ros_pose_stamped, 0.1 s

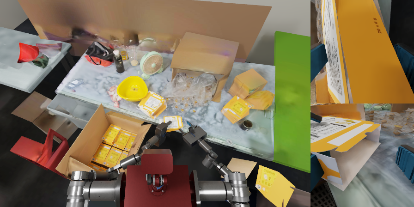R 494 -189 21, 81 55 -23, 56 -83 0, 74. L 487 -82 12, 70 -53 -48, -48 15 -86, 74. Camera -148 -14 1264, 56 2 -83, 0 -100 -3
right_pose: {position: {x: 0.4937, y: -0.1892, z: 0.0212}, orientation: {x: -0.748, y: -0.230, z: -0.595, w: 0.182}}
right_gripper: {position: 0.0740}
left_pose: {position: {x: 0.4870, y: -0.0823, z: 0.0122}, orientation: {x: -0.448, y: 0.734, z: -0.474, w: 0.188}}
left_gripper: {position: 0.0740}

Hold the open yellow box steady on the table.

right_pose: {position: {x: 0.4935, y: -0.1891, z: 0.0213}, orientation: {x: -0.748, y: -0.230, z: -0.595, w: 0.183}}
left_pose: {position: {x: 0.4870, y: -0.0822, z: 0.0103}, orientation: {x: -0.449, y: 0.734, z: -0.475, w: 0.186}}
